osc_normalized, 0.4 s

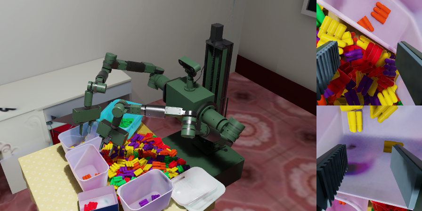R 720 -140 158, 25 4 -97, -96 -9 -25, 43. L 698 88 177, 35 -10 -93, 48 -84 27, 54. Base. Camera 1169 1266 1306, -46 -68 -56, -83 56 0

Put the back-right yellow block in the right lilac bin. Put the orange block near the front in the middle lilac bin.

[-0.068, 0.026, 0.079, -0.033, 0.009, 0.062, 0.02, -0.124, 0.010, -0.024, -0.022, 0.027, 0.129, -0.24, 0.000, 0.000, 0.000]
